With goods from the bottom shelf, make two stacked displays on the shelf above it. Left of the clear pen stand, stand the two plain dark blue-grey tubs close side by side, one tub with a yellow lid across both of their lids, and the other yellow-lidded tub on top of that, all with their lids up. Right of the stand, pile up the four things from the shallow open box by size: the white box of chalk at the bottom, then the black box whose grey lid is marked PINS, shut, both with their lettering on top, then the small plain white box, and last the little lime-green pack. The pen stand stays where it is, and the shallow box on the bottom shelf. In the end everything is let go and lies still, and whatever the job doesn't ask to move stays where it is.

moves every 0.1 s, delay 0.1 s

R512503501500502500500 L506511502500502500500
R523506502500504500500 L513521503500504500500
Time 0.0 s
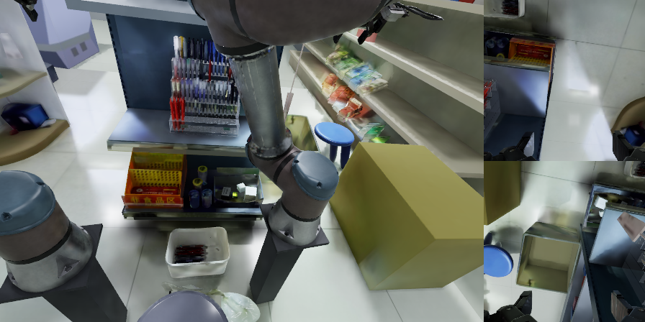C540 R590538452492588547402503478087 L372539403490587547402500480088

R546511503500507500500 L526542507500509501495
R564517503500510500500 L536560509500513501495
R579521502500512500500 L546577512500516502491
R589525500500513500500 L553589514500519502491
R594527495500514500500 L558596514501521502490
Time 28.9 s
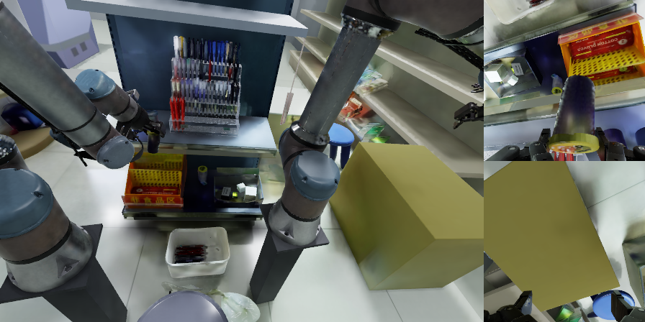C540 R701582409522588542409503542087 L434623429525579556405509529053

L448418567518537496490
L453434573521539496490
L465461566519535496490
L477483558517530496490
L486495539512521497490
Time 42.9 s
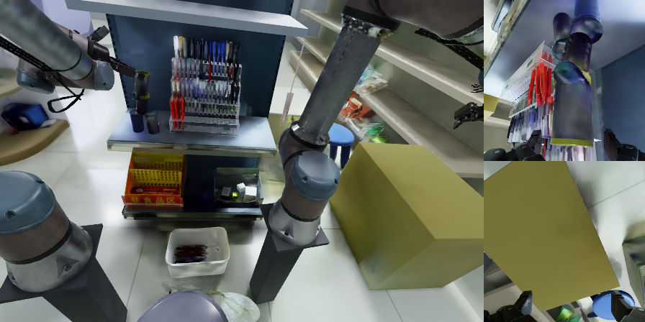C540 R701582409522588542409503542087 L417584457563553557431505572072

L500523445476472488500
L523546445473468488500
L542563448473468488500
L557573453475470490500
L567578458478473492500
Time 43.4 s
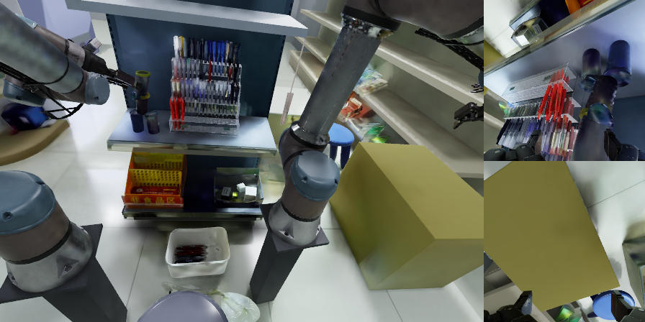C540 R701582409522588542409503542087 L419592442553561559417527548072

L573580463481477494500
L577581467483479495500
L579581470484481496500
L581582472486481496500
L582582475487482497500
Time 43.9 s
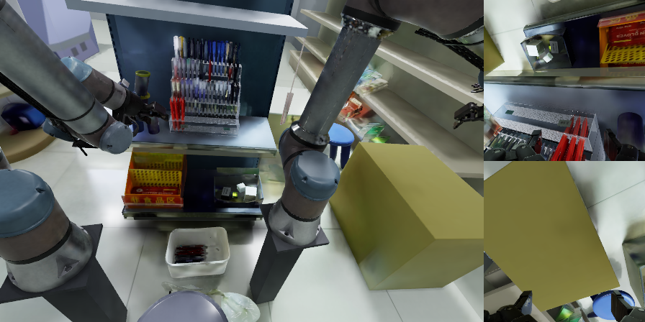C540 R701582409522588542409503542087 L441617431543570557410540520072

L583583478488483497500
L583584482490484498500
L582585485492484498500
L583586491494485498500
L582588495495486497500
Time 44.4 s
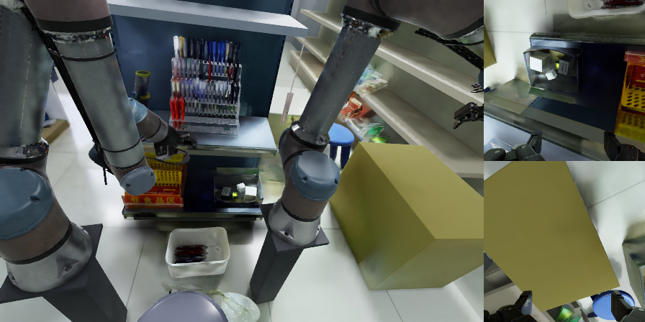C540 R701582409522588542409503542087 L466642425535576555410543498072

L582589500496487497500
L582590504497487497500
L581590510498489498500
L581590514498490499500
L579588519498493501500
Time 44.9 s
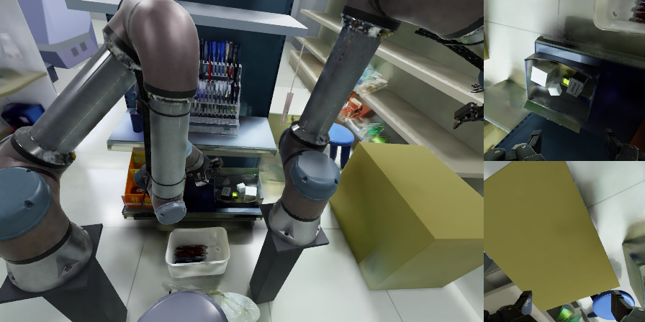C540 R701582409522588542409503542087 L490668425529578556412545484072

L578585523498496503500
L576581530497502507500
L575577536496507511500
L571571540496513515500
L568566543495517519500
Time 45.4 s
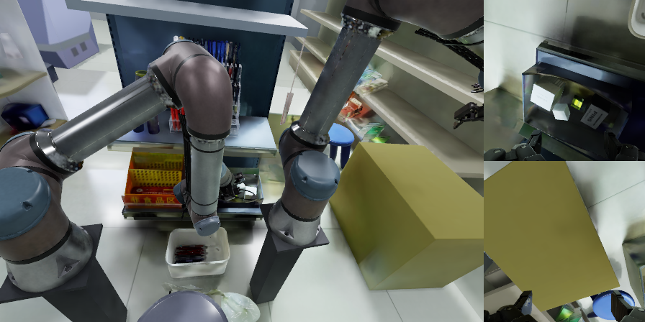C540 R701582409522588542409503542087 L513693432525580554410540482072

L557554539495517519500
L546544534495516518500
L531529523497512513500
L519518515498508508500
L510509508499504505500
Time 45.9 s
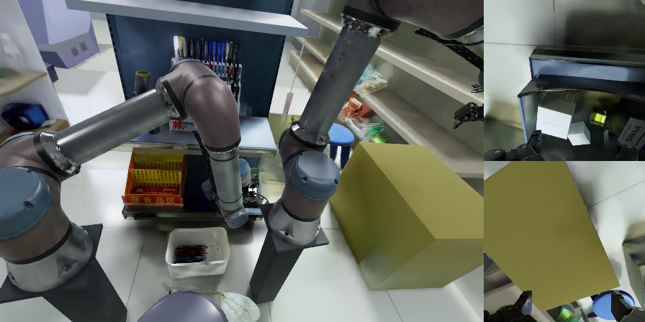C540 R701582409522588542409503542087 L530709443518586547403523495072

L505505504499502502500
L503502502
L502501501
hold
hold
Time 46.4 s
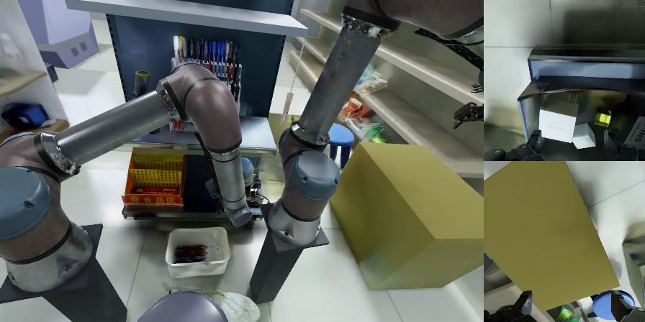C540 R701582409522588542409503542087 L531711444517587546402520498072

hold
L506507505499503505500
L511513510498505509500
L518521516497508514500
L523527521496510518500
L521532521496510517500
L517536519497508514500
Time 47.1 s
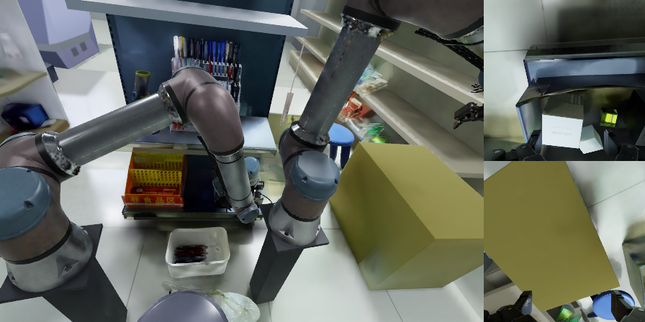C540 R701582409522588542409503542087 L535715447510590543401510503072

L511536515498505509500
L506535512499503505500
L503526508499502503500
L501517505
L500509503500500501460
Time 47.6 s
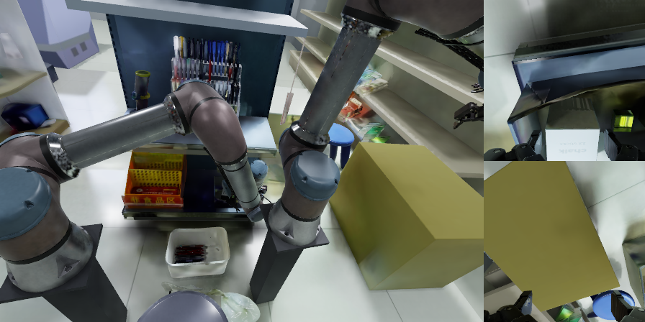C540 R701582409522588542409503542087 L539725452504591541400500509072

L500505501500500500460
L500502501500500500460
hold
L500500500500500500460
L500500500500500500460
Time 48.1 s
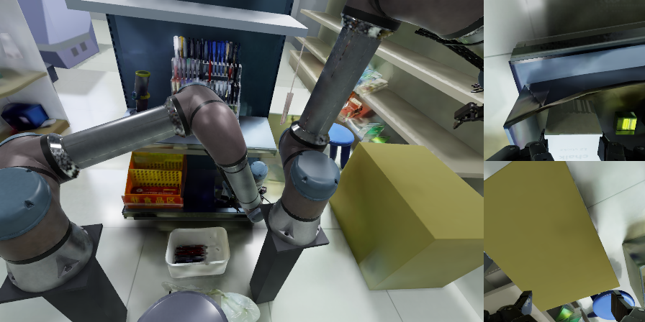C540 R701582409522588542409503542087 L539727452504591540400500509053

L500500500500500500460
L499492499500499500460
L499483499501499499490
L494472498505493492490
L491461498509488485490
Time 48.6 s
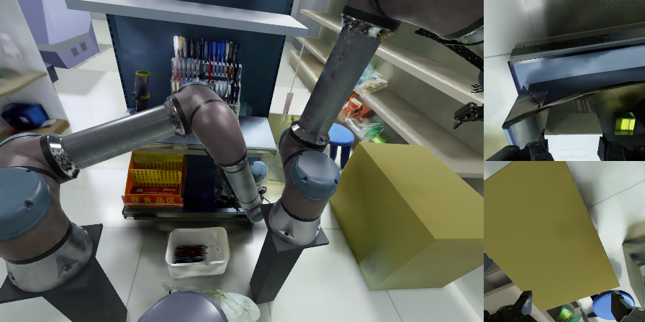C540 R701582409522588542409503542087 L538726452503591540400500508053

L486447491513480476490
L481436484516474469490
L481425467516473468490
L481416451515473468490
L485410441511481477490
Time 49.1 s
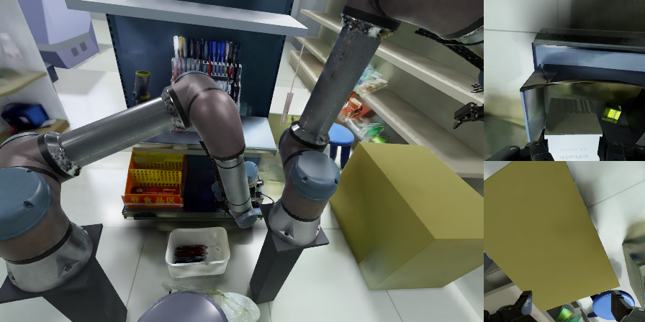C540 R701582409522588542409503542087 L534711448514583553403523490053

L488406436507488485490
L490401439502499495490
L491397442499508502490
L491393449496515508490
L491391454495520511490
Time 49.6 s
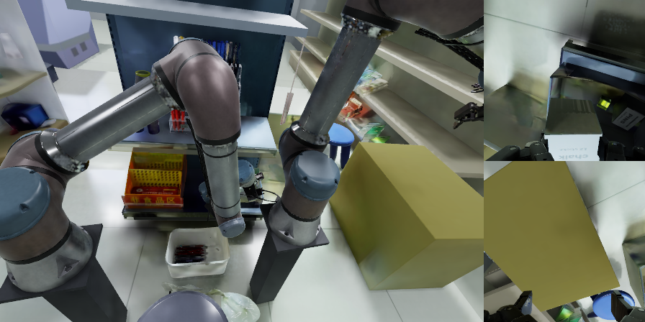C540 R701582409522588542409503542087 L531683431520578560409537483053

L491388463493522512490
L490386470493523513490
L491385485493522512490
L491386498493521512490
L493397525495520512490
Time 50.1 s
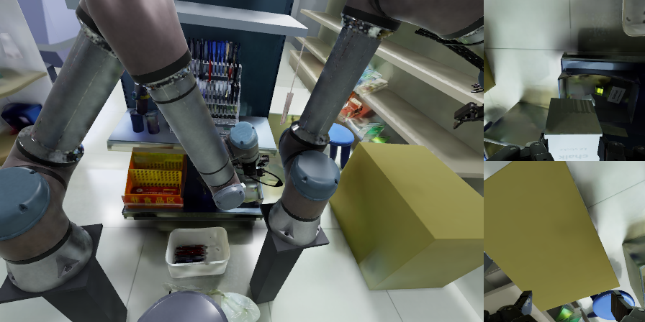C540 R701582409522588542409503542087 L529650421522584550403524502053

L496407549497519513490
L500429574498517513490
L502447592499515514490
L507472596498512513490
L510493595498509513490
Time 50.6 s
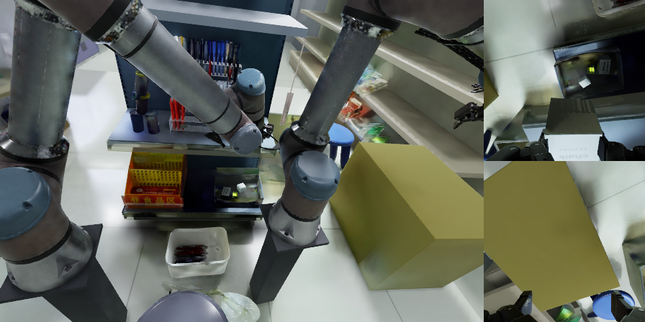C540 R701582409522588542409503542087 L528625436519588543403511519053

L511508579497506511490
L511516562497504509490
L508515541498502506490
L505511525499501504490
L503506513
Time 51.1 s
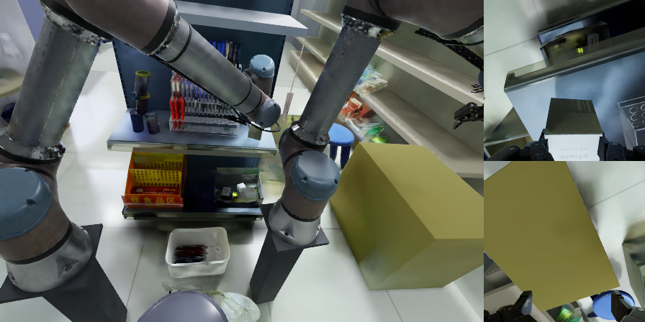C540 R701582409522588542409503542087 L532627458512591540403501526053

L502503506
L501501503
hold
hold
hold
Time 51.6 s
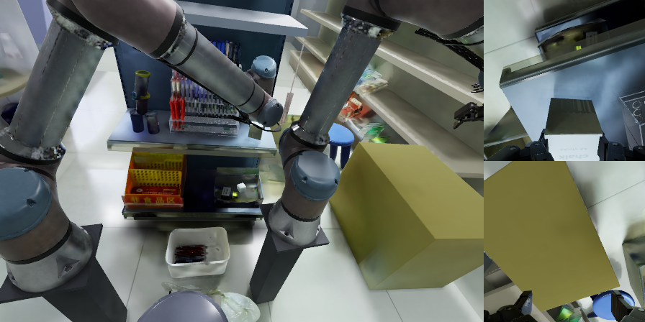C540 R701582409522588542409503542087 L532628460510591539403500526053

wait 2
L500504499500501499490
L500508498
L500511498
L499513498
L499510499
L499507499
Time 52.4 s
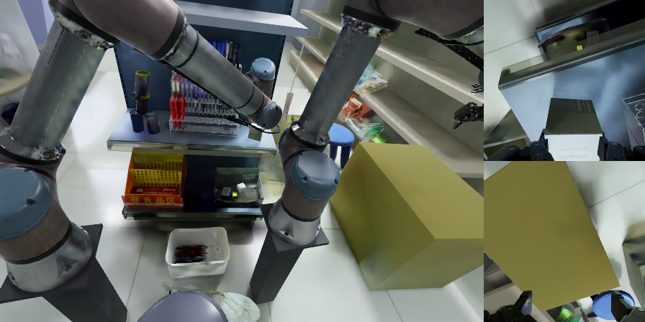C540 R701582409522588542409503542087 L532630460511591540404500527053

L499505499500501500519
L500503499500501500519
L500502499500501500519
L500501500500501500519
L500501500500500500518
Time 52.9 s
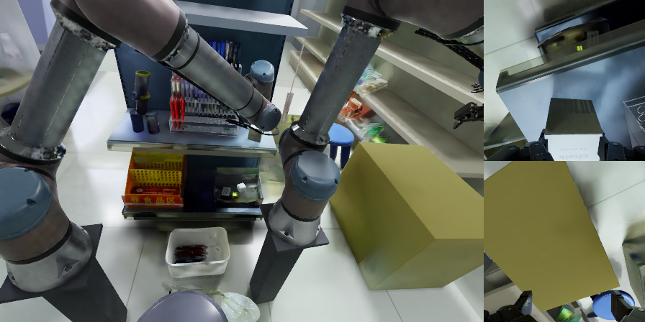C540 R701582409522588542409503542087 L532631460512591540404500527061

hold
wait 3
L498488495
L497476489
L492466476501498499500
L489458464503496498500
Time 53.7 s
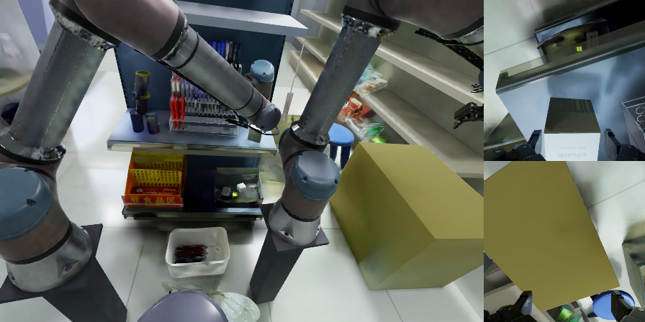C540 R701582409522588542409503542087 L532630459511591540404500527072

L484483444505491497492
L481510429508487496492
L480542421510484496487
L479565419511483496487
L479584429511485496491
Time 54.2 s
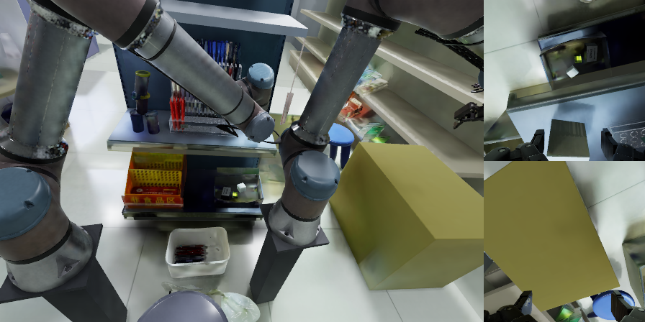C540 R701582409522588542409503542087 L527628443509588546402501517065

L478596440511487497494
L477608459511491499500
L476614475510494500500
L475618491510496501500
L475620502509498501500
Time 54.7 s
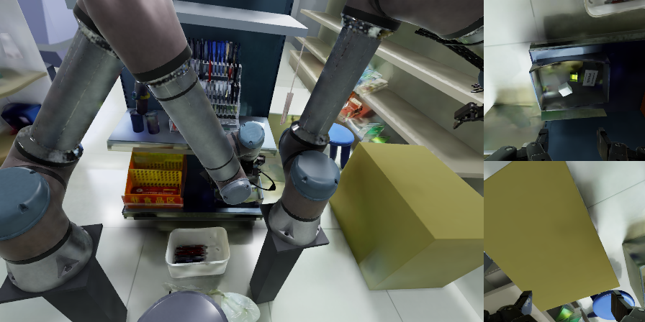C540 R701582409522588542409503542087 L521658427505582556400503505058

L473620514507499501500
L472619523504501501500
L473609535499503502500
L473599544494506503500
L477580543491507503500
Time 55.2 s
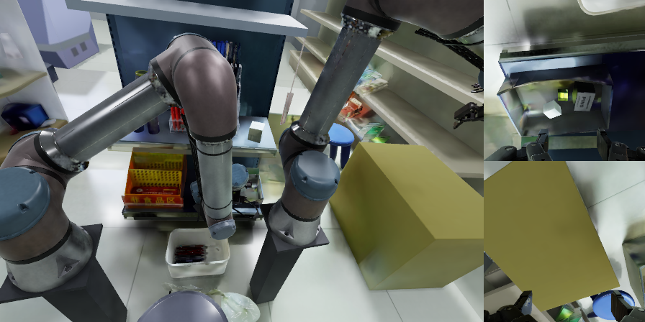C540 R701582409522588542409503542087 L513693431504579561400501505058

L481563540490507503500
L488542529493505502500
L493525518495504501500
L497513510497502501500
L499506505
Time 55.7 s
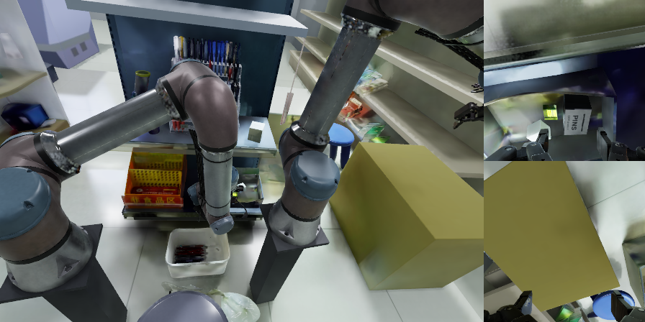C540 R701582409522588542409503542087 L508711442505584554401499510058

L500503503
hold
hold
hold
hold
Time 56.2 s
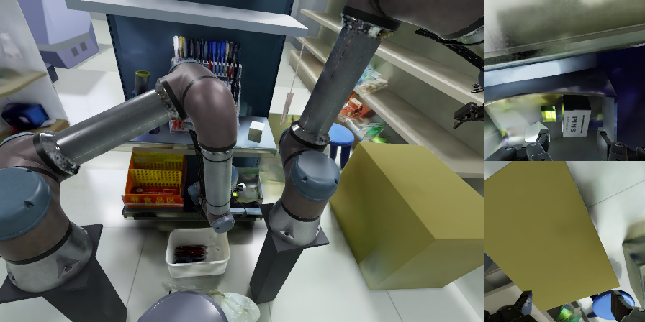C540 R701582409522588542409503542087 L508712443505585553401498511058

hold
L498511507497502500500
L495522514495503500500
L494534521493503499500
L494543525493503499500
L496544525494502499500
L498542524496502500500
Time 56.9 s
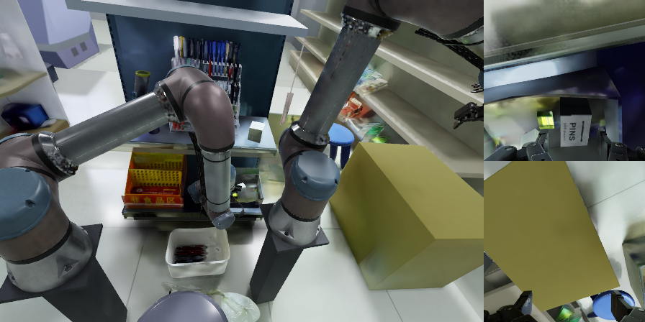C540 R701582409522588542409503542087 L507719447506587549401499514058

L499531517
L500520511
L500512506500500500460
L500506503500500500460
L500502501500500500460
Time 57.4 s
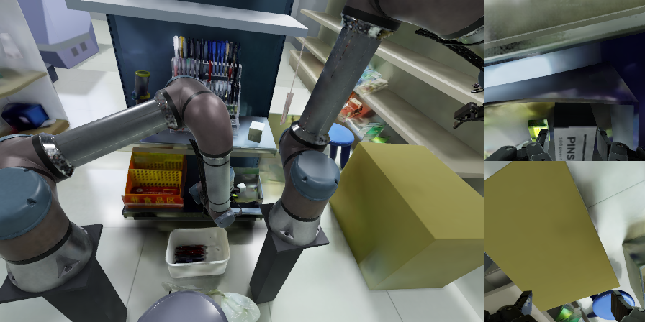C540 R701582409522588542409503542087 L507728452507588546401500515058

hold
L499499499500500500460
L499499499500500500460
L499499499500500500460
L499499499500500500460
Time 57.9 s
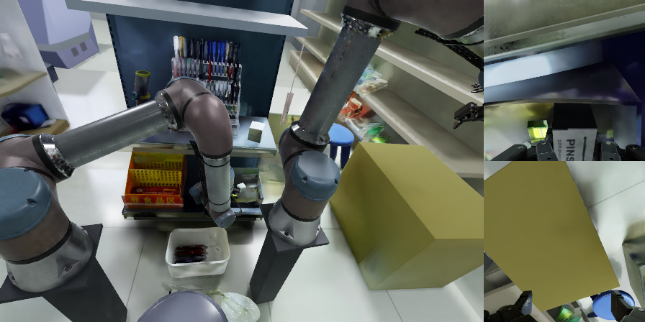C540 R701582409522588542409503542087 L507728453507588546401500515042

L499499498
L499499498
L499499498
L499499498
L499499498
L499499498
L499499498
L499490497500499499490
L499480497501498499490
L503463498506491494490
L508446500511484489490
L516430489517475481490
L522419477520469474490
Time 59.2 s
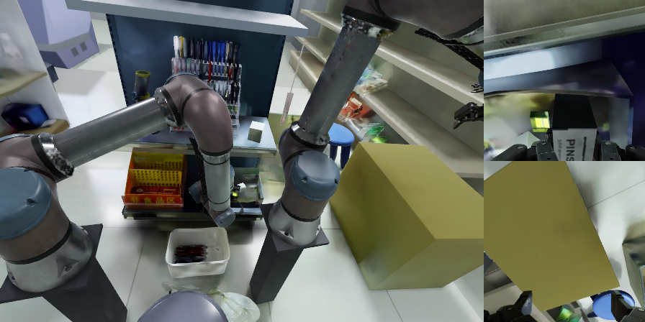C540 R701582409522588542409503542087 L507722452507586550400503509042

L526413459519470474490
L527410445516474475490
L526405439510484482490
L525400438505493489490
L523395442500503497490
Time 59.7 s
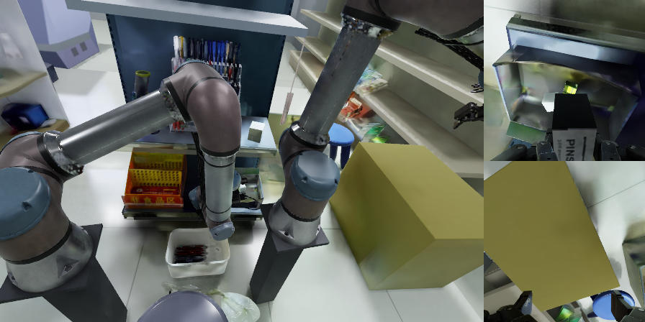C540 R701582409522588542409503542087 L514698441510575566405526485042

L521391446496509502490
L518387453493514506490
L517385459492517507490
L514382470491518508490
L513381480491519507490
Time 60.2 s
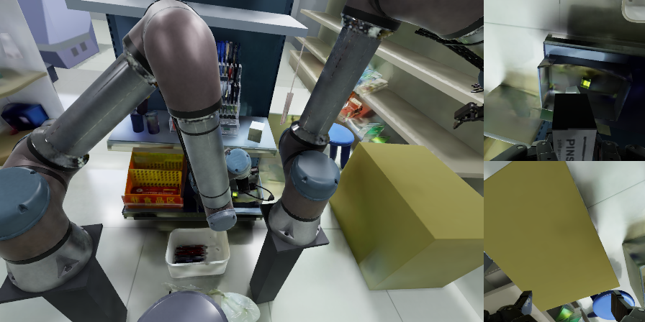C540 R701582409522588542409503542087 L521666426514577562403524492042

L511382498492518507490
L510384513494517506490
L510389534495516505490
L510394550497515505490
L511405567498513505490
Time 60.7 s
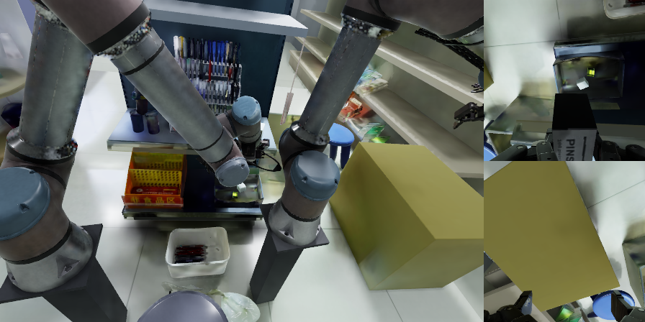C540 R701582409522588542409503542087 L526633427519583552402516509042

L511414580499513505490
L513439586500511505490
L514461589501511505490
L513487575501509505490
L511504561501507504490
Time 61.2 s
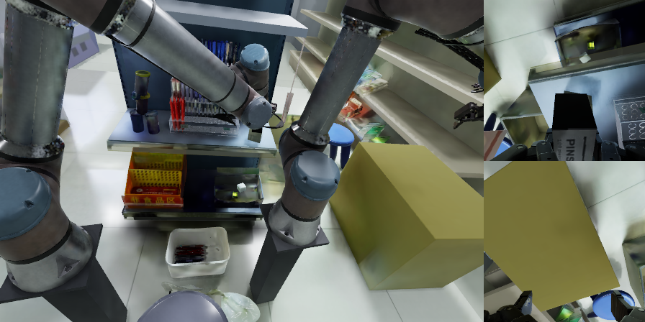C540 R701582409522588542409503542087 L531611450520585549403511521042

L508509540500504503490
L504508523
L502505511
L500502504
hold
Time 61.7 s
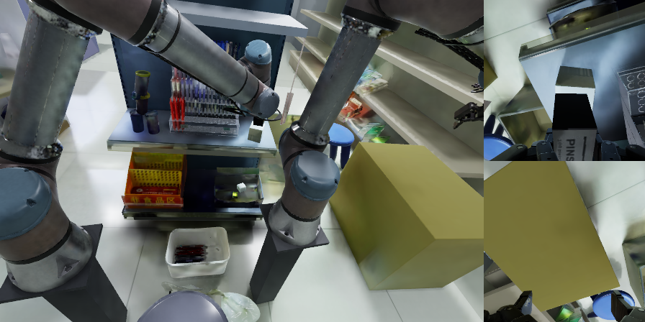C540 R701582409522588542409503542087 L533612462520586548404508526042

hold
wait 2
L500505499500501500490
L501510500500501501490
L501511500
L501514501
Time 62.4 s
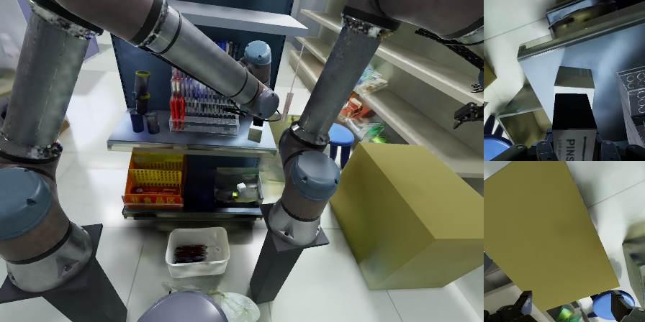C540 R701582409522588542409503542087 L533613463520586548404508526042

L501512500
L501508500
L501505500500501501519
L501503500500501500519
L500502500500501500519
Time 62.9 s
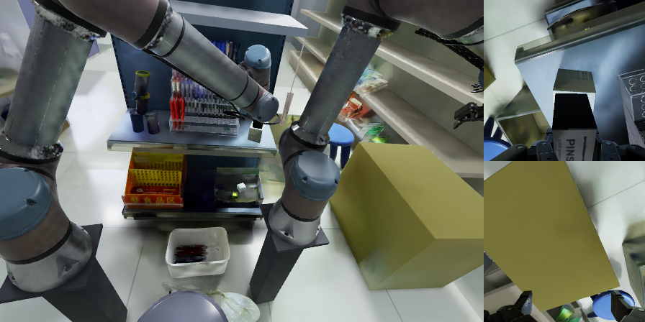C540 R701582409522588542409503542087 L533616463520586548404507527042

L500502500500500500519
L500502500500500500518
hold
hold
hold
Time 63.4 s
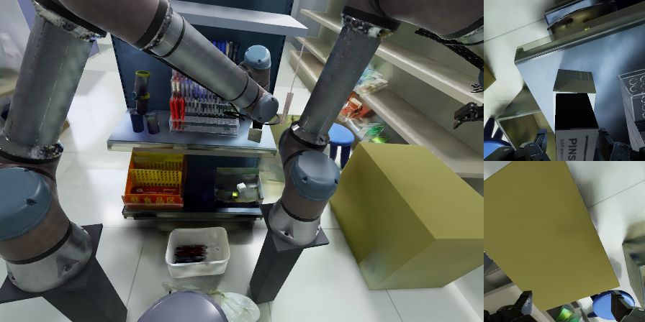C540 R701582409522588542409503542087 L533616462520586548404507527061

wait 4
L498490494
L496479488
L491468475500499500500
L488458464501497499500
L484483447502492497500
